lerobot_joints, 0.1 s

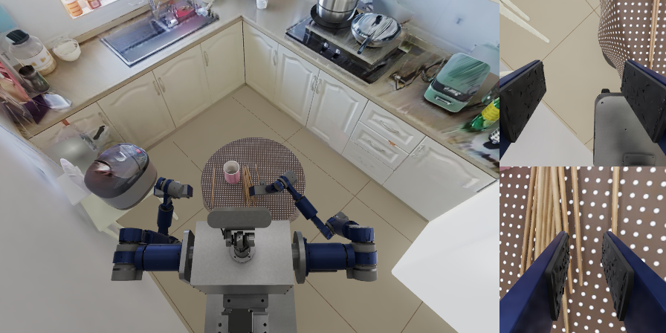R joints -67 88 52 -91 16 83 33, 434 -54 47, 32 28 -91, 17 -96 -24, 24. L joints -99 -97 119 -134 12 131 -21, 373 332 151, 26 0 -97, 1 -100 0, 60. Camera -181 -37 1381, 50 2 -86, 0 -100 -2
{"right_j1.pos": -67.5, "right_j2.pos": 88.5, "right_j3.pos": 52.1, "right_j4.pos": -91.3, "right_j5.pos": 15.8, "right_j6.pos": 83.0, "right_j7.pos": 33.0, "right_grip.pos": 28, "left_j1.pos": -98.8, "left_j2.pos": -96.6, "left_j3.pos": 118.9, "left_j4.pos": -133.9, "left_j5.pos": 11.9, "left_j6.pos": 131.1, "left_j7.pos": -21.1, "left_grip.pos": 69}

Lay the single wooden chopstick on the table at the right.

{"right_j1.pos": -59.6, "right_j2.pos": 90.9, "right_j3.pos": 44.5, "right_j4.pos": -85.8, "right_j5.pos": 12.8, "right_j6.pos": 88.5, "right_j7.pos": 38.3, "right_grip.pos": 28, "left_j1.pos": -98.4, "left_j2.pos": -96.7, "left_j3.pos": 119.1, "left_j4.pos": -134.0, "left_j5.pos": 11.9, "left_j6.pos": 130.7, "left_j7.pos": -21.1, "left_grip.pos": 70}
